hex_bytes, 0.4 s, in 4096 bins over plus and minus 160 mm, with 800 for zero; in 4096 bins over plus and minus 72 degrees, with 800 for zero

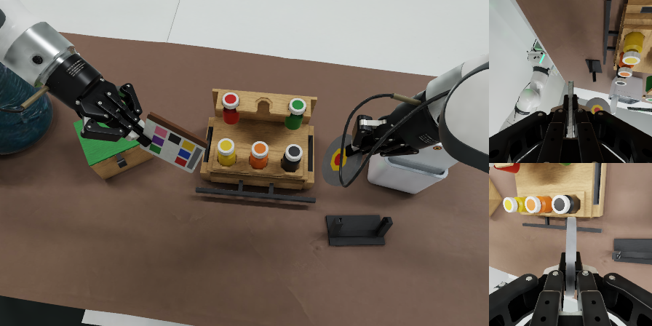R 205 499 260, -42 90 10, 90 43 -9, 10. L -167 479 272, 70 59 -40, 30 27 91, 7. Camera 777, 1 91 42, 100 -1 0

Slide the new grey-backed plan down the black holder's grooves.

800800800800800800FFF4B77669DA9DD8CA5CBFFF
